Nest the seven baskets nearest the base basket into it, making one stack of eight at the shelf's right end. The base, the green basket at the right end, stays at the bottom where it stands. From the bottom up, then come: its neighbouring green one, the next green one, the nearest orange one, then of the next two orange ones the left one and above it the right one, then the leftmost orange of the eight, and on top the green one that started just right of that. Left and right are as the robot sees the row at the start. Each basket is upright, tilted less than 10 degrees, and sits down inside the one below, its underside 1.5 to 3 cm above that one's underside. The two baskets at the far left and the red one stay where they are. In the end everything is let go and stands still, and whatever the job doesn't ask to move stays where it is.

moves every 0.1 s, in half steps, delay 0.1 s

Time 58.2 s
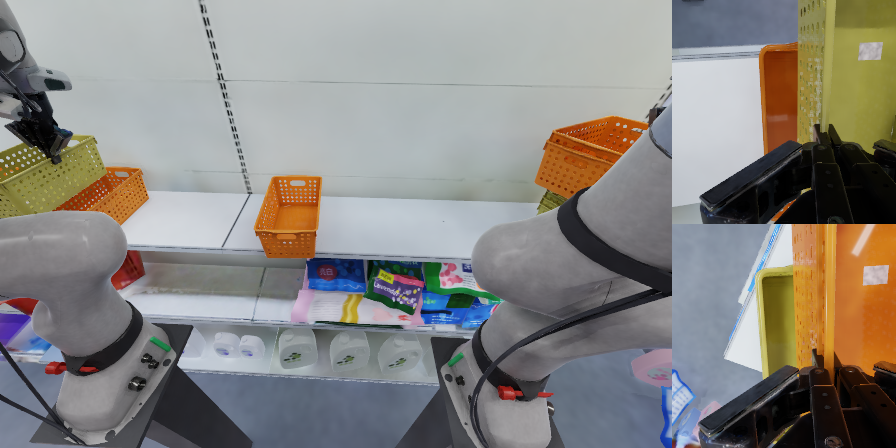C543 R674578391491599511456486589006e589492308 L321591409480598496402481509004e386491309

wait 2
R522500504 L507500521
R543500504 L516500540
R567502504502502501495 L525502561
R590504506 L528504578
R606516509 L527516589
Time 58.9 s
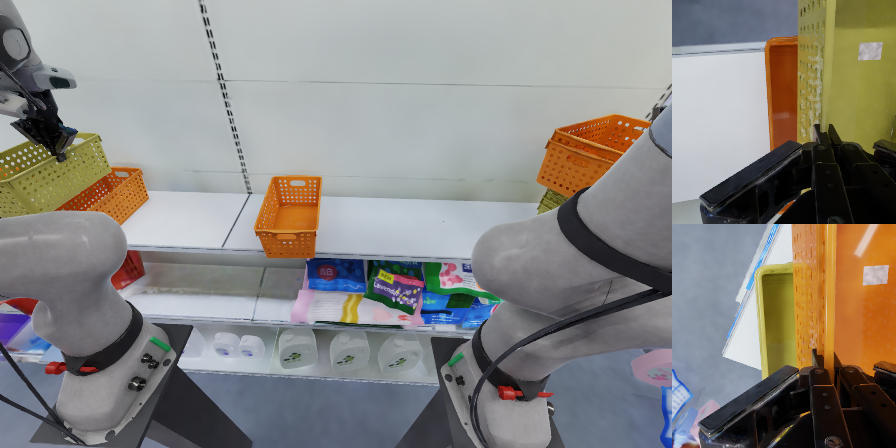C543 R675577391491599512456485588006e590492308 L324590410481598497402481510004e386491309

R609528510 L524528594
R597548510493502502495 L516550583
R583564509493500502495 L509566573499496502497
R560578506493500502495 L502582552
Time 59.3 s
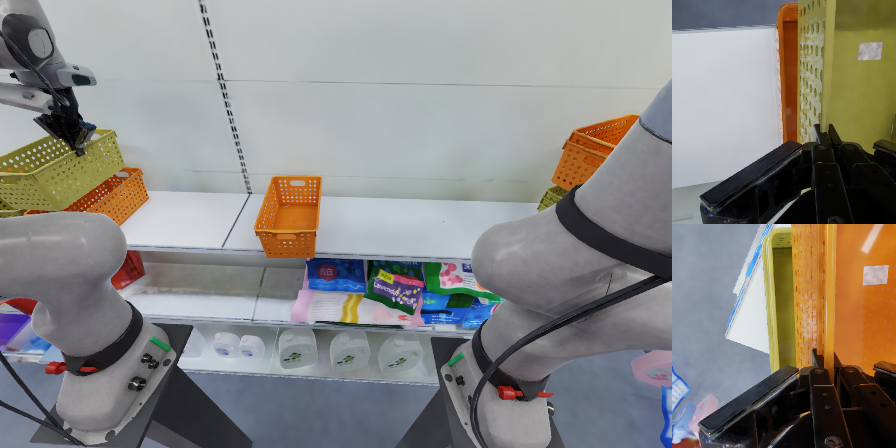C543 R687580392490598515457482588006e594493316 L329592420481598497402481511004e385491316

R545584502 L496588536
R535588501 L495592524
R527590499 L496594515
R522592496 L495594511
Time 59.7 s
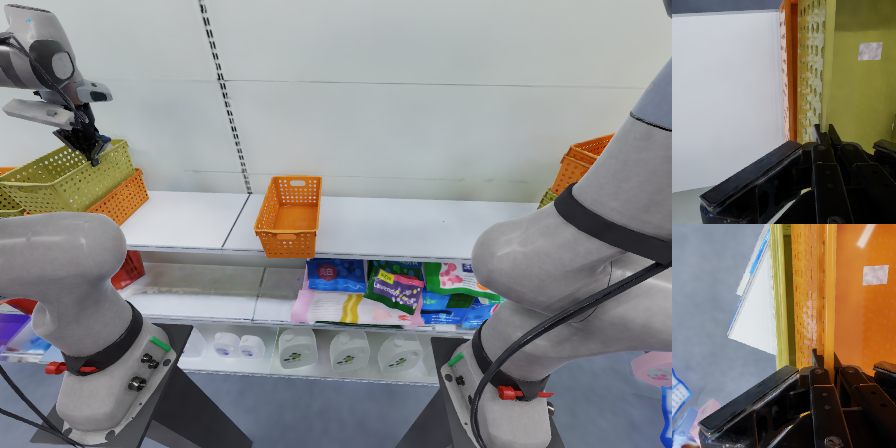C543 R691590392489599513457484589006e598496323 L330603424480598497402481511004e384492324

R521592493 L492594508
R519584491 L490586507
R519576493 L488578507
R520558495 L486558506
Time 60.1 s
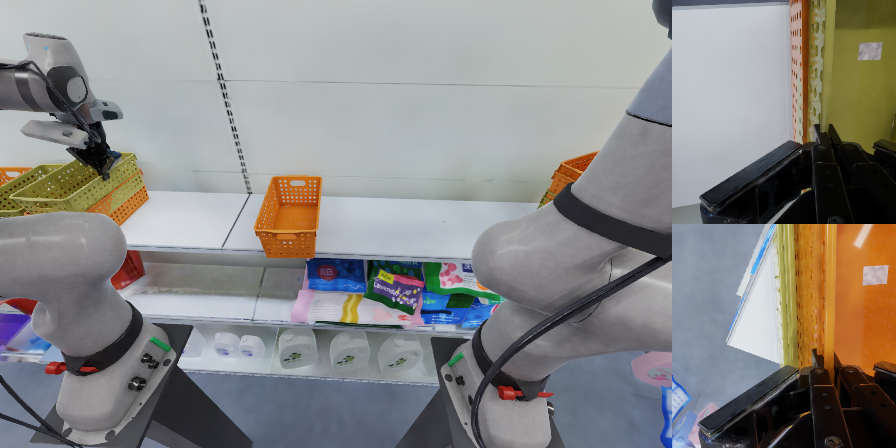C543 R691602392489599513457484589006e600497327 L331615424481598497402482511004e382492329

R519542497 L486542506
R519528499501500498529 L485528508499496504530
R519518499501500498529 L487520509499496504530
R517516499500500500529 L487518509499496504530
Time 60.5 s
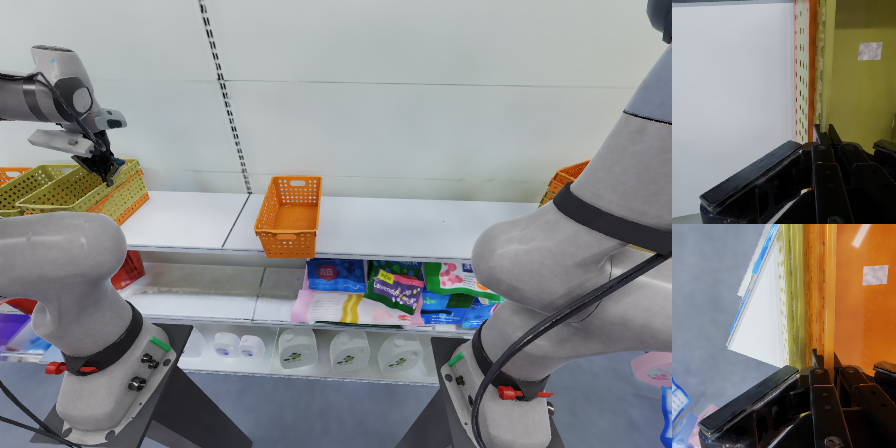C543 R692606392490599513457484589012e601498328 L331619424482598497402482510009e382493332

R516516496498500499517 L487516509499496504518
R514516496 L487516509499496504506
R514516496 L487516509
R511516499 L487516509
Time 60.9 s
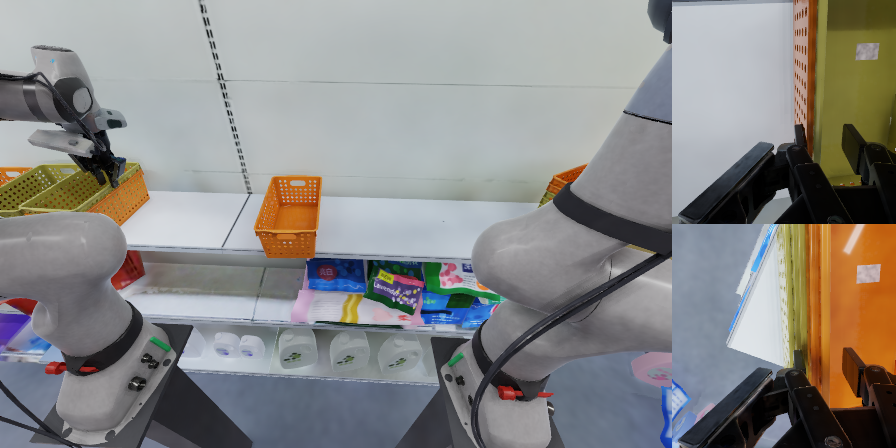C543 R692606391490599514457483589035e601498328 L331619424482598497402482509034e381493333

R510514501 L490514507
R508508502 L494510507
R505502504 L498504506
R503498503
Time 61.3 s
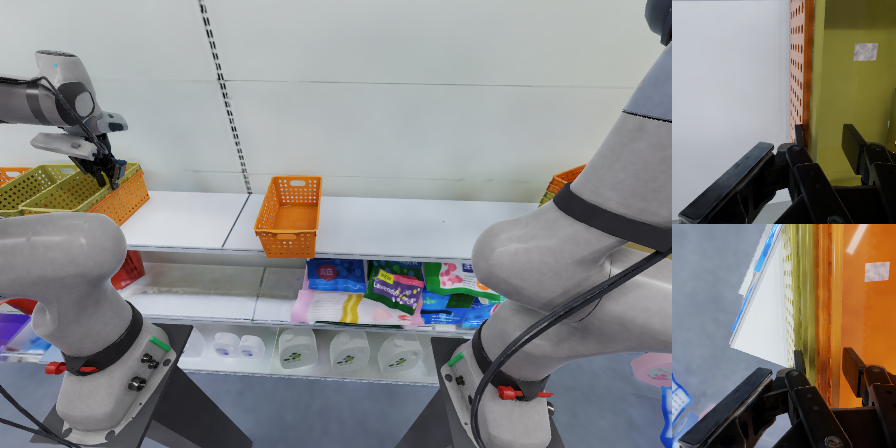C543 R693609391490599512457484589035e602499330 L329622425480598496402481508034e381494335

R501496502 L500496500
R501472498 L502476499
R502450494 L505456497
R496414491 L507426490
